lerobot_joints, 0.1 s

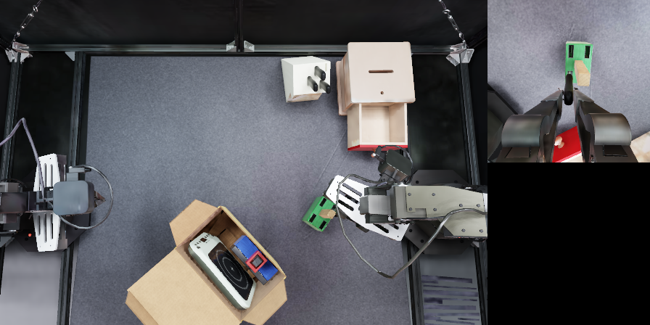R joints -1 -22 33 3 73 120, -6 -214 165, -6 5 -100, 53 85 1, 10. L joints 1 -48 41 2 71 -4, 17 267 228, 4 -45 -89, 99 10 -1, 0. Camera -3 -1 857, 14 0 -99, 0 -100 0
{"right_j1.pos": -1.2, "right_j2.pos": -22.2, "right_j3.pos": 33.0, "right_j4.pos": 2.7, "right_j5.pos": 73.2, "right_j6.pos": 120.4, "right_grip.pos": 18, "left_j1.pos": 0.9, "left_j2.pos": -48.3, "left_j3.pos": 40.8, "left_j4.pos": 2.0, "left_j5.pos": 70.8, "left_j6.pos": -4.3, "left_grip.pos": 0}

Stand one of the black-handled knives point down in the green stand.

{"right_j1.pos": -3.1, "right_j2.pos": -20.5, "right_j3.pos": 34.5, "right_j4.pos": 3.4, "right_j5.pos": 70.6, "right_j6.pos": 118.7, "right_grip.pos": 0, "left_j1.pos": 0.9, "left_j2.pos": -48.3, "left_j3.pos": 40.8, "left_j4.pos": 2.0, "left_j5.pos": 70.8, "left_j6.pos": -4.3, "left_grip.pos": 0}
